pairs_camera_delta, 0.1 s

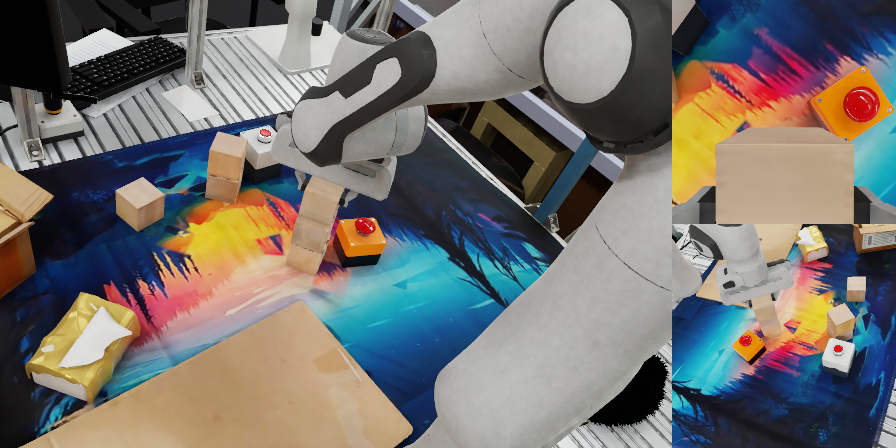R -19 -54 958, -23 70 68, 93 35 -4, 58. Camera 789, 23 -69 -68

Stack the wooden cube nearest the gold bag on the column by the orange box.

position x=+0 y=+1 z=-3 rotation rx=-0.1 ry=-0.1 rz=+0.0 grip=-7
